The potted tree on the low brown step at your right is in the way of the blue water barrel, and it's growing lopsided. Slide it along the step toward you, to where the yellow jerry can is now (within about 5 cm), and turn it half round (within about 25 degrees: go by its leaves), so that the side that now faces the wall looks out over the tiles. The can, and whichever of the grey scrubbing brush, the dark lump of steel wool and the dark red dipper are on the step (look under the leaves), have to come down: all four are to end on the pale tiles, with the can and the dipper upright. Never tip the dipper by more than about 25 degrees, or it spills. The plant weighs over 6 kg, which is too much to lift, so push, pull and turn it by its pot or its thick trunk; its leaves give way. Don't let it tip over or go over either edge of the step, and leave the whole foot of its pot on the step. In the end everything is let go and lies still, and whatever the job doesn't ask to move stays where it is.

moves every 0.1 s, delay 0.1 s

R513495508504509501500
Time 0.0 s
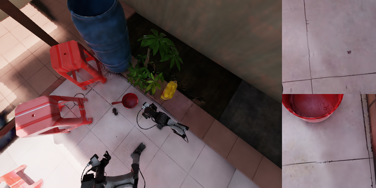C577 R514707262466588534569499572098 L415707159466588533570500571098

R527490515507517501500
R542483525512528502490
R553477531515535503490
R558475533517538504489
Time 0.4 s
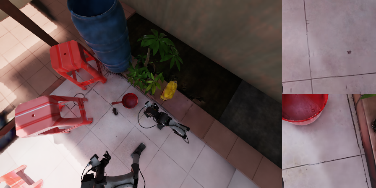C577 R521705266471586543579496561092 L415707159466588533570500571098

R559476534517540503493
R560476534517540502491
R560476534518540502494
R560474533518540503491
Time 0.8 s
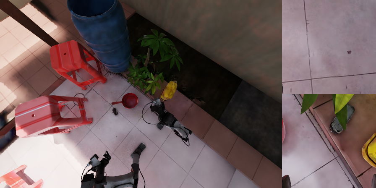C577 R537699276490577563596491527079 L415707159466588533570500571098

R561472531519539503493
R560471530520539503491
R559470529520539503494
R556471526519537502492
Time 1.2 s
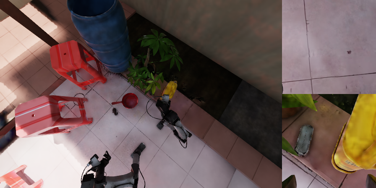C577 R554694286515567573599491487068 L415707159466588533570500571098

R552472524518534502494
R535477516514523502500
R521480506510514501500
R511482501508507501500
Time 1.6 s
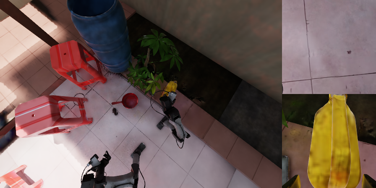C577 R567690293536559572591494459061 L415707159466588533570500571098

R508484501507506501500
R507486500506505501500
R507486500506505501500
R506489500505504501500
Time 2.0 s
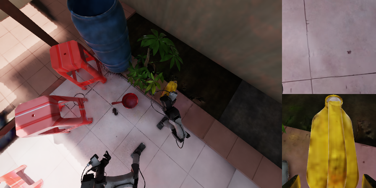C577 R568688294538557573590496456061 L415707159466588533570500571098

R504493500503502500500
R502496500
R501498500
hold
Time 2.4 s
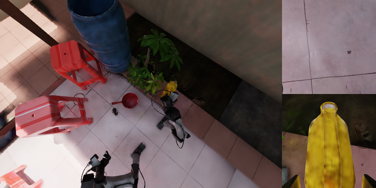C577 R570686294540555573589497454061 L415707159466588533570500571098

hold
hold
hold
R506504510498499501500
R512509521496499502500
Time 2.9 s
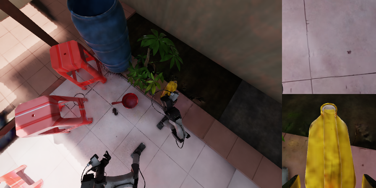C577 R570686295540554574588499453061 L415707159466588533570500571098

R516517530492497503500
R513525536488494503500
R507531534487492502500
R501530529489491502500
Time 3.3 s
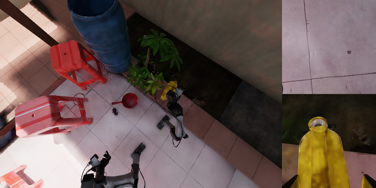C577 R579688303542557571585501448061 L415707159466588533570500571098

R498529520492492502500
R498534515493493501500
R496531510493494501500
R495523504493495500500
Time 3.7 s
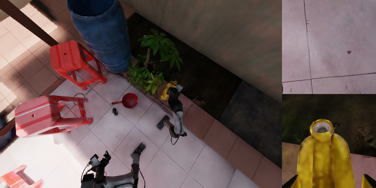C577 R581695311539560570588500452061 L415707159466588533570500571098

R494513501495496501484
R495512501496497501484
R495511501496497501492
R495511501496497501500
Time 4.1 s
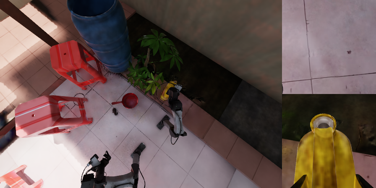C577 R581695311538561570588500453046 L415707159466588533570500571098

R496511501497498500500
R497509501497499500500
R498505501498499500460
R499501501500499500460
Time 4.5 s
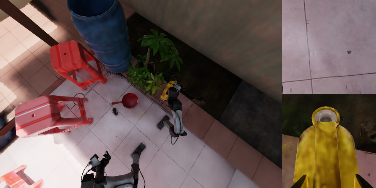C577 R580697311536563569589499454035 L415707159466588533570500571098

R499501501500500500477
R499501501500500500477
R499501501500500500477
R497489498
R496477496
R497477497
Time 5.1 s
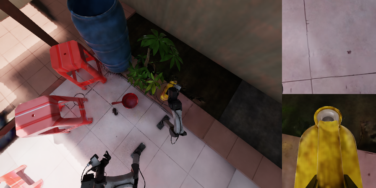C577 R580697310536564568589498455024 L415707159466588533570500571098

R498479499504501501490
R499481499505501501490
R500481498506501501490
R500481498506501501490
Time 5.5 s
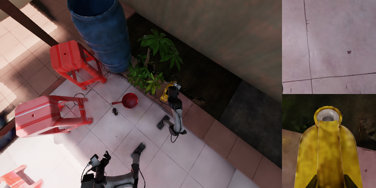C577 R579696310536567565589495456024 L415707159466588533570500571098

R500482499506501501490
R500484498506502501490
R501491498504502500490
R502494498
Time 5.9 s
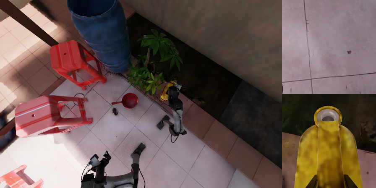C577 R578693310535565568589498455024 L415707159466588533570500571098

R503495498
R503495498
R502496498
R501496498
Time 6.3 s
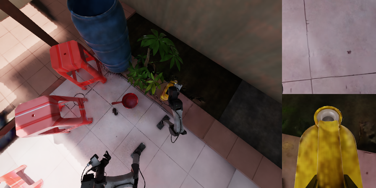C577 R579693310536564568589498454024 L415707159466588533570500571098

R500497499
hold
hold
hold
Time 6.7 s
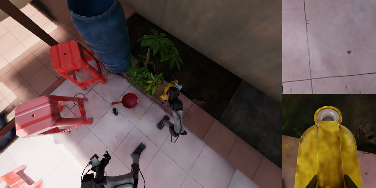C577 R579692310537563568589498454024 L415707159466588533570500571098

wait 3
R489491490502494500490
R478482480504489499490
R463469465507483498490
R456462454508479497490
R453469450509479496490
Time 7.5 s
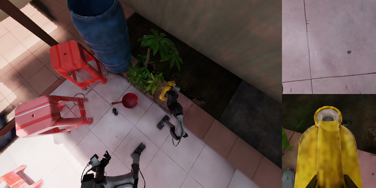C577 R567683301523558578595502470024 L415707159466588533570500571098

R454480451509481495490
R455498453504482495490
R456510456501484495490
R454522458498482495490
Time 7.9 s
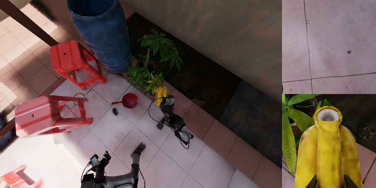C577 R550677284501550587600501498024 L415707159466588533570500571098

R452529457497481495490
R451537456496481495490
R451541456495482496490
R450543456496483496490
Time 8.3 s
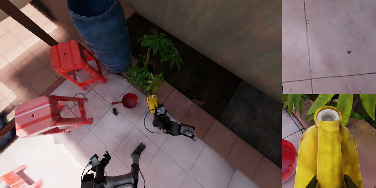C577 R532684266476553581596499529024 L415707159466588533570500571098

R451545455496483495490
R449547455497482494490
R447548454497481494490
R450548455497481492490
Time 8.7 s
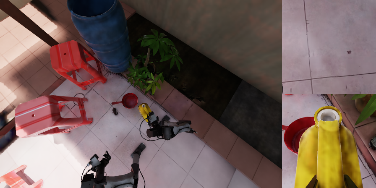C577 R514695249456557570586503552024 L415707159466588533570500571098

R454549456498480490490
R467547467500484489490
R479546477501488488490
R492545490503493489490
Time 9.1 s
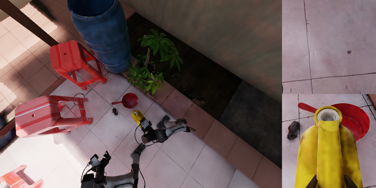C577 R498706235443560557573506568024 L415707159466588533570500571098

R497544496503496490490
R501535499503497490490
R504522500503498492490
R503513501502499495490
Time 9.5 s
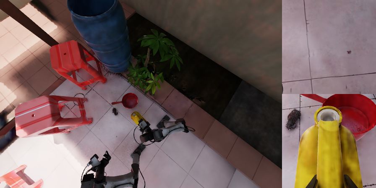C577 R497714233444562555572503570024 L415707159466588533570500571098

R503513501502499495490
R504513502502499495537
R504513502503499494537
R503511502502499495529
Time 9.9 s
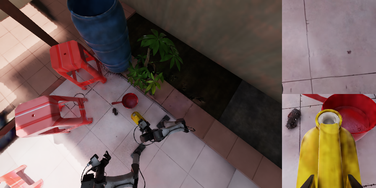C577 R497715233444561555572503570045 L415707159466588533570500571098

R502510501502499495500
R501508501501500496500
R501505500
R500504500
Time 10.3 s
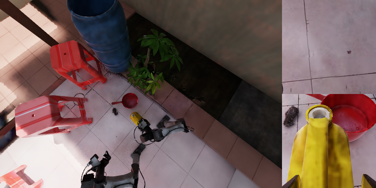C577 R498716234445562556571500570060 L415707159466588533570500571098

R500504500
R500504500
R500503500
hold
hold
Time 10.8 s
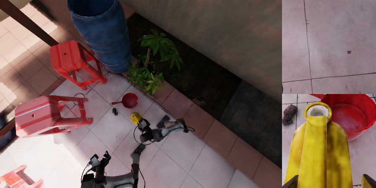C577 R498717234446563556571498570060 L415707159466588533570500571098

hold
R503485497
R506470494
R502454506497505504500
R499445521495510508500
R499460546493516506509
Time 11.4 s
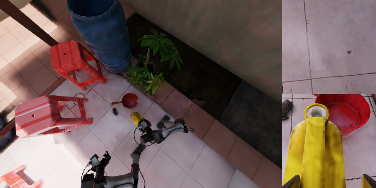C577 R500710234451565557572493569060 L415707159466588533570500571098

R498477562491519504509
R505498566491517501508
R509510562491513501500
R516520557490515501505
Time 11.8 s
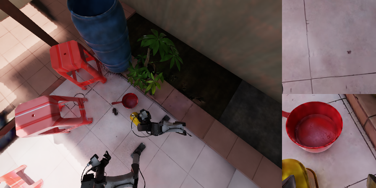C577 R502705257465568564588500548071 L415707159466588533570500571098

R523530553489517498500
R526534550488518499505
R525538550489519500500
R527542548489518500500
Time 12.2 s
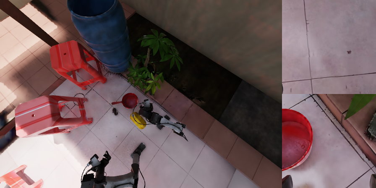C577 R513716279485576563598502521078 L415707159466588533570500571098

R527543547490517500500
R529543547491517500500
R529542547491516500500
R529542547491516500506
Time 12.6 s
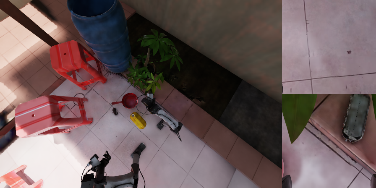C577 R525731296502582557600500496078 L415707159466588533570500571098

R529542547491516500506
R524536541493514501505
R520530535494512501500
R508514522498506503500
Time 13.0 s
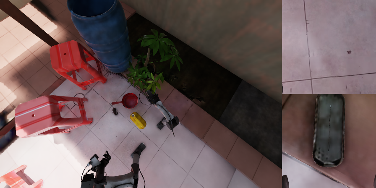C577 R535744309514587547598496479085 L415707159466588533570500571098

R500501514501503504500
R494491509503500505500
R494490508503500505500
R495490508503500504500
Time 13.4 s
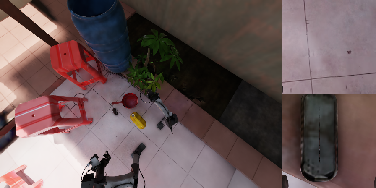C577 R537749311516588544597494476085 L415707159466588533570500571098

R495490509504500504500
R496490508504500504500
R497493505502500503500
R499495502
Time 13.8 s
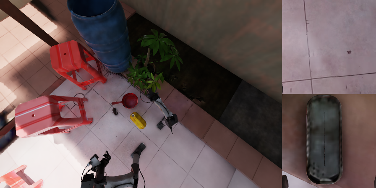C577 R536748313514588546597497476085 L415707159466588533570500571098

R499496502
hold
hold
hold
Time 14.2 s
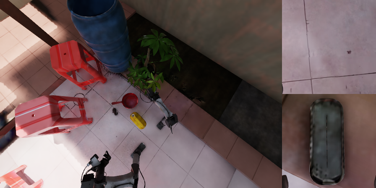C577 R535747313512588546597499476085 L415707159466588533570500571098

R502508508
R503517516
R504526520
R505535518497499497500
R505536513496499497500
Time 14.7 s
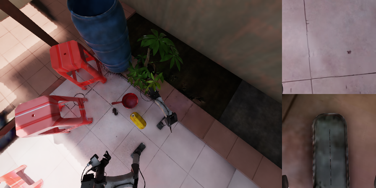C577 R536749320511586549597502474085 L415707159466588533570500571098

R506535508495499497500
R506536504495499497500
R506537502495498497500
R505532497494498497500
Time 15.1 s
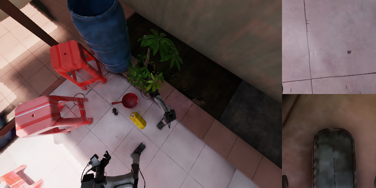C577 R537755326511585551597503474085 L415707159466588533570500571098

R505526493494499497500
R504520492495499497485
R504519492495499497485
R503519491495499497492
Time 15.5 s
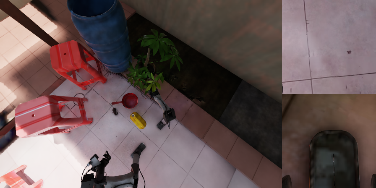C577 R537757327511586550597502475075 L415707159466588533570500571098

R503518491495499497500
R503515493496499498500
R501509496
R500504498499500499460
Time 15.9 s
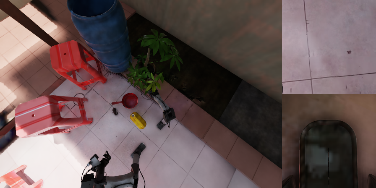C577 R538761325513587547597499475071 L415707159466588533570500571098

R500501500500500500460
R500500500500500500460
R500500500500500500460
R500500500500500500460
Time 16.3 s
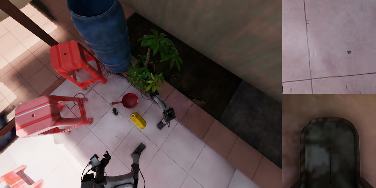C577 R538762325512588547597499476046 L415707159466588533570500571098

R500500500500500500460
R499492494
R499483489
R498474484
R498465482
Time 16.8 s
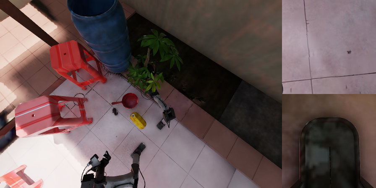C577 R539762323513588545597498476046 L415707159466588533570500571098

R495467489504501502490
R494470499506501503490
R495474503507502503490
R496475504506501503490
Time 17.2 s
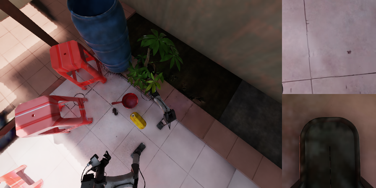C577 R539759318515590541597495476046 L415707159466588533570500571098

R495475504507501503490
R495475504507501503490
R496477505506501502490
R497483504504501501490
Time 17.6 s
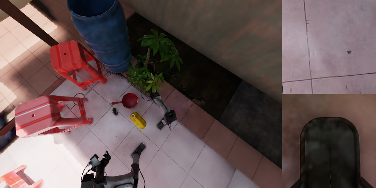C577 R538756319513589544597497476046 L415707159466588533570500571098

R500493502
hold
hold
hold
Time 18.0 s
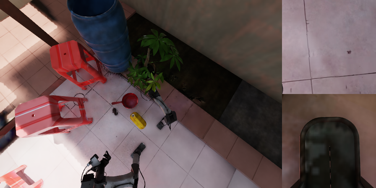C577 R538753320513588546597499475046 L415707159466588533570500571098

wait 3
R490496487500493500490
R481490475500486500490
R468485457499476500490
R462485446498469499490
R459505443497466499490
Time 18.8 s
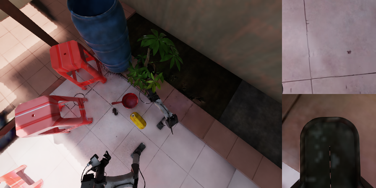C577 R529745309503586551600500493046 L415707159466588533570500571098

R460524445496466498490
R468552455496472497490
R475570462495478497490
R484574468495483497490
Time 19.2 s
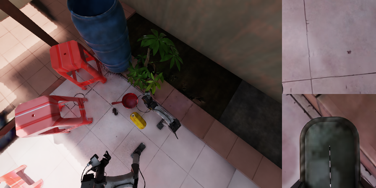C577 R517752296488585551598501521046 L415707159466588533570500571098

R489571472495485496490
R494560480495489496490
R500554484494492495490
R503546488494495496490
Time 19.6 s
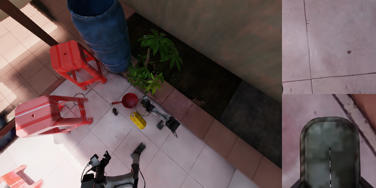C577 R512769290482585550594501533046 L415707159466588533570500571098

R503542490495496496490
R503534490495497496490
R504526490495497496490
R504519492496497497490
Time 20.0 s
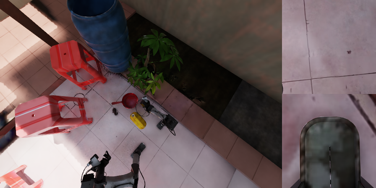C577 R512776289482586548594500534046 L415707159466588533570500571098

R504517493496498498490
R504517492496498497540
R504517492496498497540
R504515493496498498532
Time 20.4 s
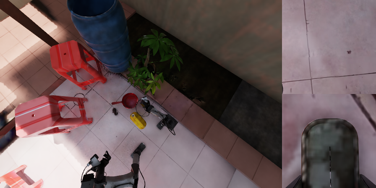C577 R512778289483586548594500534068 L415707159466588533570500571098

R502510495497498499500
R501505497
hold
hold
